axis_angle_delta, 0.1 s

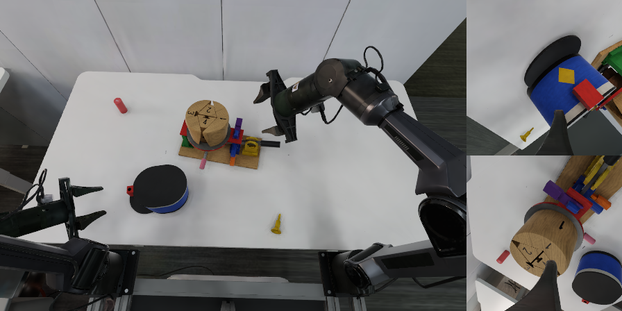R 341 -83 278, 26 46 -85, -87 -28 -41, 71. L 164 367 113, 46 -66 -60, 82 6 57, 63. Camera -12 3 765, 44 -2 -90, 0 -100 2

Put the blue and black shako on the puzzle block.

right position: 0.0 0.0 0.0; rotation: -0.10 -0.96 -0.27 0.1
left position: -0.5 -0.2 -0.4; rotation: 0.07 -0.98 0.19 13.0; gripper: 6.3
